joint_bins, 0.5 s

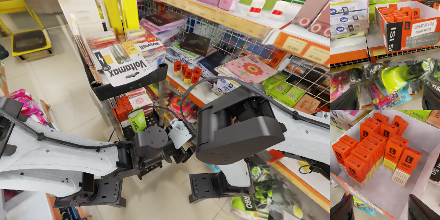R joints -104 57 46 -67 -54 -79, 93 -421 178, 75 -31 -58, -35 -94 5, 53. L joints -75 78 20 44 -10 -1, 125 -127 135, 42 -87 -25, -90 -43 -3, 65. Camera -83 -7 546, 62 -6 -78, -5 -100 3

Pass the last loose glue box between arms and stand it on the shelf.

128 108 104 214 148 222 141 128 128 127 128 128 128 172
